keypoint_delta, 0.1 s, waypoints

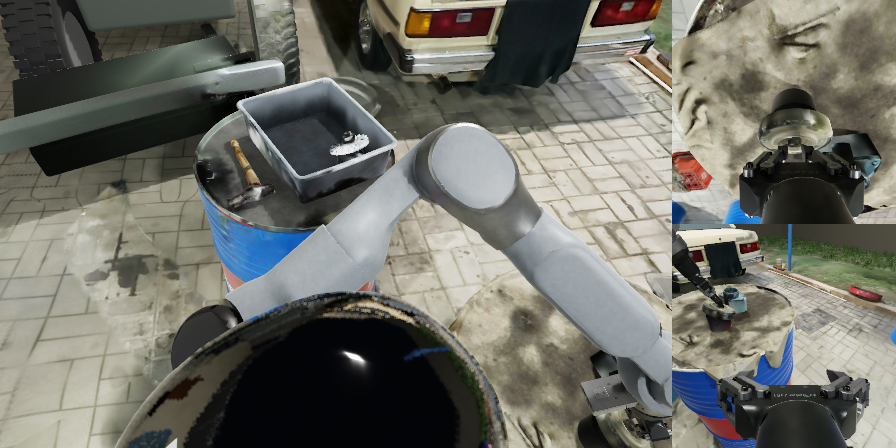R 505 698 -184, 47 57 67, 82 1 -58, 102. L 512 777 226, 38 92 4, -10 -1 99, 20. Camera 866, 0 75 66, 100 0 0

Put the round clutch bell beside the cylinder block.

L499507499503500477499499516
